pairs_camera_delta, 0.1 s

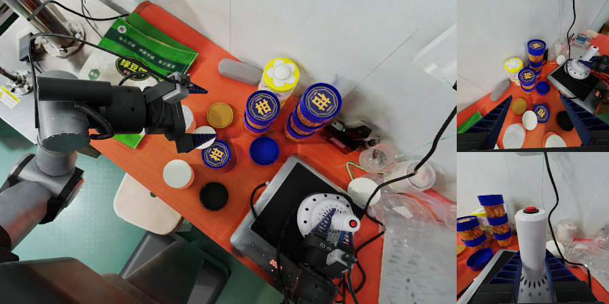R 286 161 691, 44 -86 27, 90 43 -8, 39. L -42 -87 602, 83 -7 55, 23 95 -22, 103. Camera 885, 0 -18 -98

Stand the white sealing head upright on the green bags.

R: position x=+0 y=+0 z=+0 grip=-39 | L: position x=+13 y=+25 z=-39 rotation rx=+1.0 ry=+1.6 rz=+11.4
